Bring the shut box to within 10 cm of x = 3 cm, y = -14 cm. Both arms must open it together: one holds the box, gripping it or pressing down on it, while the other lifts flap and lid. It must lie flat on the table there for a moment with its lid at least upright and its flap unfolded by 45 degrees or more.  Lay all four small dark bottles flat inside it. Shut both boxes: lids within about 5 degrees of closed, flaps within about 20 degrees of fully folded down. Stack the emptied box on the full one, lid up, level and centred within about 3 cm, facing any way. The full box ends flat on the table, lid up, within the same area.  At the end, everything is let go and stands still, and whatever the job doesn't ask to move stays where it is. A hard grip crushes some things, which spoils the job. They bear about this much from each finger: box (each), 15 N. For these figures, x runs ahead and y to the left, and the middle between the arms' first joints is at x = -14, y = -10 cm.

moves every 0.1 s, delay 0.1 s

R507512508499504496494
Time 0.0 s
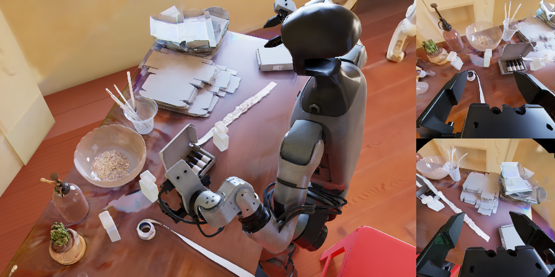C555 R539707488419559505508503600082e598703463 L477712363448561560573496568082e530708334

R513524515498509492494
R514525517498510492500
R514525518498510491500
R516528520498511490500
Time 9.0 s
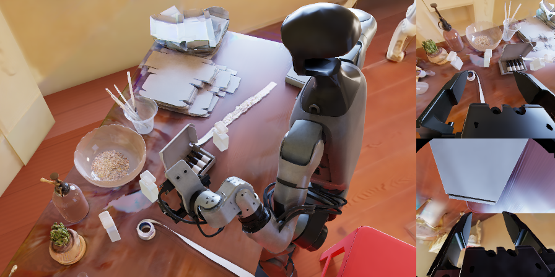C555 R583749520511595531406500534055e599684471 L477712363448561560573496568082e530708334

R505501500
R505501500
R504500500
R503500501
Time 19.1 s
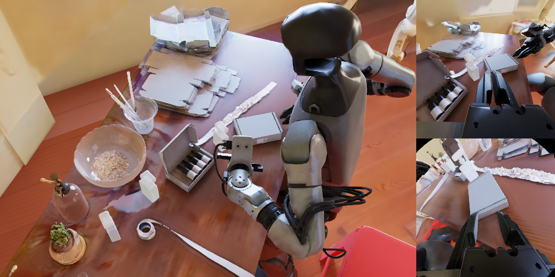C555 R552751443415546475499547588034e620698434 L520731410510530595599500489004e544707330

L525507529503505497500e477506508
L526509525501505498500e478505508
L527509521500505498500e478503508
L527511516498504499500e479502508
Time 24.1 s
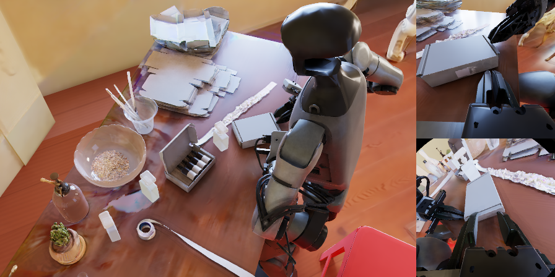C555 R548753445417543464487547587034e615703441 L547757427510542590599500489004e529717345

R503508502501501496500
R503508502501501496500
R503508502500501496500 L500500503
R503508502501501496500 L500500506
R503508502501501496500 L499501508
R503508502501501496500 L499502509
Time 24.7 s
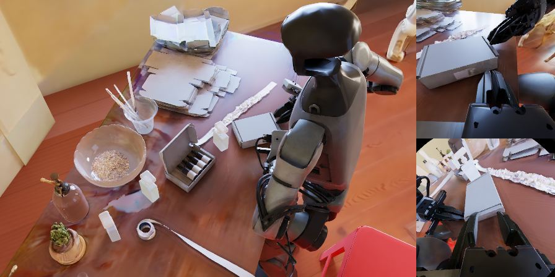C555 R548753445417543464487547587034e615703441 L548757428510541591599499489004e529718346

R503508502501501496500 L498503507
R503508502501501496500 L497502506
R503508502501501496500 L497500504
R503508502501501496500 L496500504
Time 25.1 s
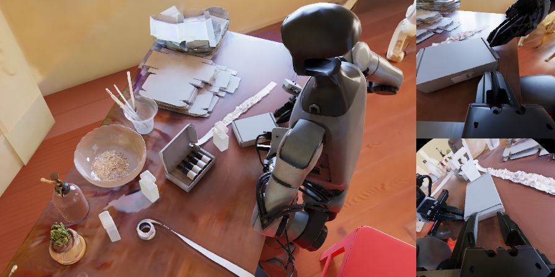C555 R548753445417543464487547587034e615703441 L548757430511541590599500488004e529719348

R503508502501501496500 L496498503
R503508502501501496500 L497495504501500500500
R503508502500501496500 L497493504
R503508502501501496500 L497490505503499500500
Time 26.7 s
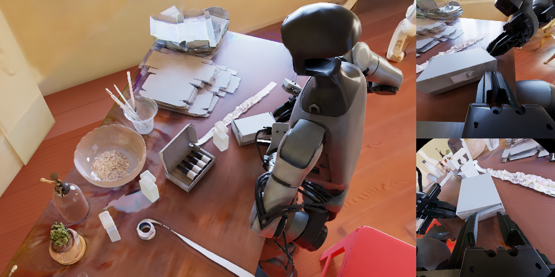C555 R547753445417543465487547588034e615703441 L548751431511538592599500488003e528718347

R504508500500501496500 L497492505503500500500
R504508500500501496500 L497493505503499500500
R505508500500500496500 L497493505503499500500
R505508500500500496500 L497493505
R505508500500500496500 L498493505
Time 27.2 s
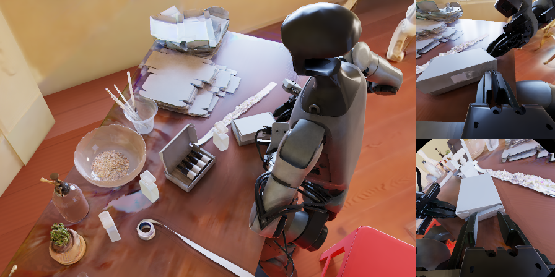C555 R547753445416543465487546588034e615703440 L547751431511538592599500488003e528718347

R505508500499500495500 L498494504
R505508500499500495500 L498494504
R505508499499500495500 L498497500498500500500
R505508499499501496500 L499500495494500500500
R505508500499501496500 L497506495495500500500
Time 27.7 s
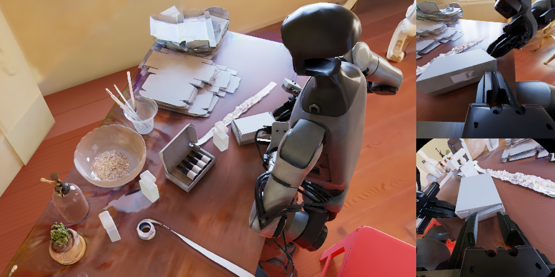C555 R547753446417543465487546588034e615703441 L547750431511538592599500488003e528718347

R505508500500501496500 L495512494496499501500
R505508500500500495500 L492516495
R505508500500500495500 L491515496
R505508500500500495500 L493512497
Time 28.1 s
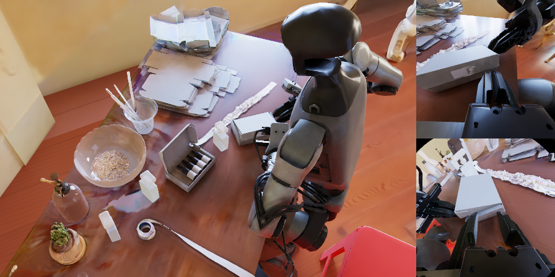C555 R547753445416543465487546588034e615703440 L546753430510541591599500489003e527717347

R505508500500500496500 L495507498
R505508500500500496500 L496503503
R505508500500500496500 L496502507
R505508500500500496500 L496502506
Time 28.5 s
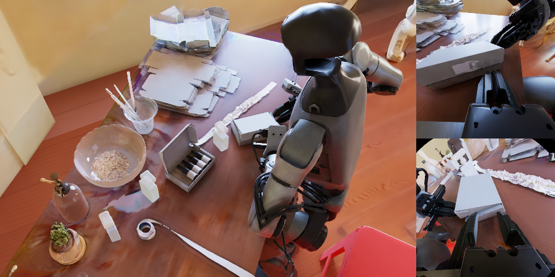C555 R547753445417543465487546588034e615703441 L545754431510541591599500489003e527717347

R505508500500500496500 L497504502
R505508500499501495500 L496496501
R505508500500501495500 L496489501
R505508500499500495500 L495484507
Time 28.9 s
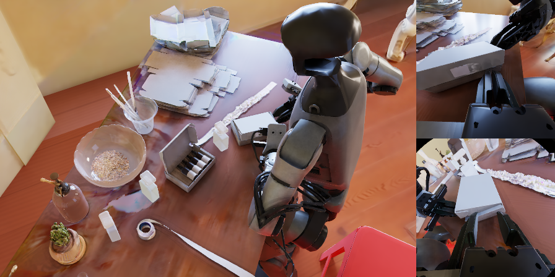C555 R547753445416543465487546588034e615703441 L545754431511542590599500488003e527718348

R505508500499500496500 L494483512
R505508500499500496500 L493483512
R505508500500501496500 L494478510
R505508500500501495500 L490472513499501499500
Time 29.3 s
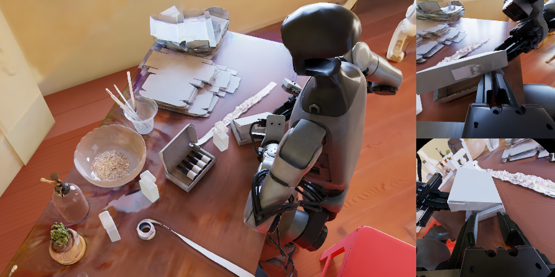C555 R547753445417543465487546588034e615703441 L543748435510541591599500489003e524718350

R505508500500501495500 L487470516
R505508500500500495500 L482474522499502499500
R505508500499500496500 L481479526499502499500
R505508500499500496500 L478488530499502500500
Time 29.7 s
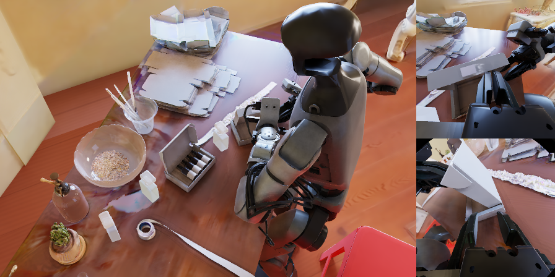C555 R547753445417543465487546588034e615703441 L539737442513540591599500486003e520718357

R505508500499501496500 L476496532499501500500
R505508500500501496500 L477504534
R505508500500501496500 L478509534499500500500
R505508500500501495500 L480511533
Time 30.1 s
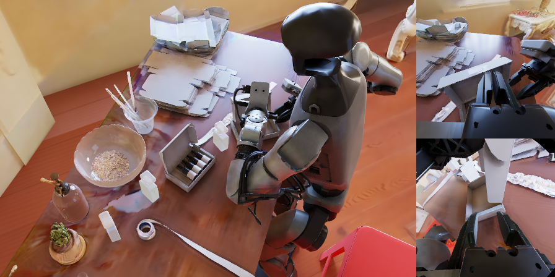C555 R547753445417543465487546588034e615703441 L534735454516540590599500483003e516717368

R505508500500500495500 L481511530
R505508500500500495500 L484507524
R506508500500500496500 L486503517
R505508500500501496500 L488500514
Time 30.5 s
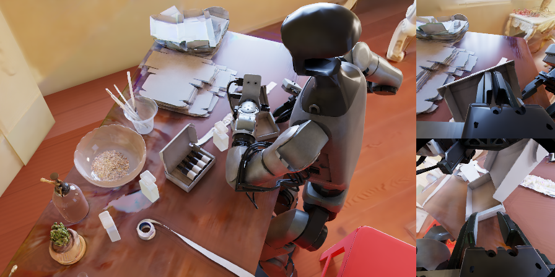C555 R547753445417543465487546588034e615703441 L530739463517540590598498482003e516717376

R505508500500501496500 L489498514
R505508500500500496500 L489496515
R505508500500500496500 L489497515
R506508500499500495500 L490497510
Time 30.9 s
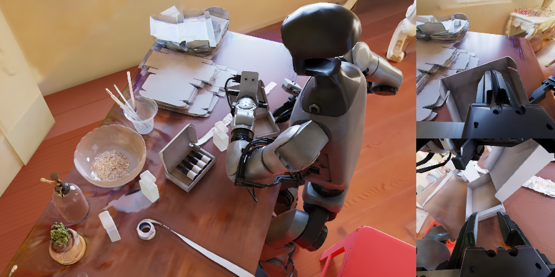C555 R547753445416543465487546588034e615703440 L529740468517541590598498482003e517716380

R505508500500500495500 L491497505
R505508500500500495500 L488487496500498501528
R506508500499500496500 L484476489500498501528
R506508500499500496500 L482474477499495500517
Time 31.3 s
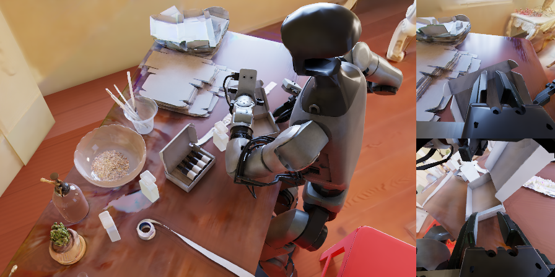C555 R547753445417543465487546588034e615703441 L527738468516541590599499483021e516715380

R505508500500501496500 L484478469498492499500
R505508500500501495500 L484482465497490499500
R505508500500501495500 L483485463497490500500
R505508500500500495500 L483486463497491500500
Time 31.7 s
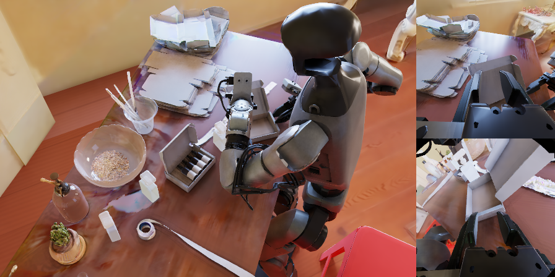C555 R547753445416543465487546588034e615703440 L522733457508544590600498492031e513715371

R505508500500500496500 L482488462497490500500
R506508500499500496500 L487490477498494500500
R506508500500500496500 L486492477498494500500
R506508500500501495500 L481495472498492501500
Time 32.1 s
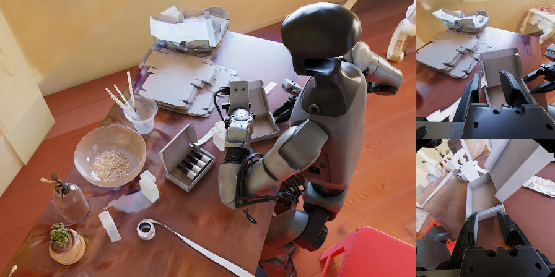C555 R547753445416543465487546588034e615703441 L517730445500547588600498502031e512713361

R505508500500501495500 L477495463497490501500
R505508500500500495500 L484494476499493501500
R505508500499500496500 L484493477499493501500
R505508500499500496500 L481495472498492500500
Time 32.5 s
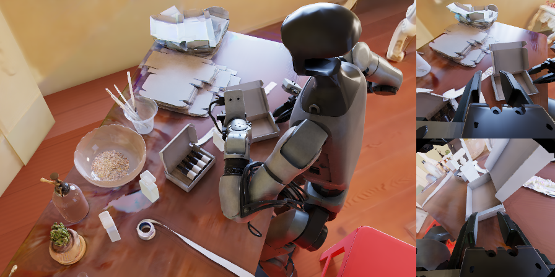C555 R547753445417543465487546588034e615703440 L512730435492550586599498510031e513710351

R506508500500500496500 L475496464497490501500
R506508500500501495500 L482493477499493501500
R505508500500501495500 L483493478500493501500
R505508500500501496500 L481495473499492501500
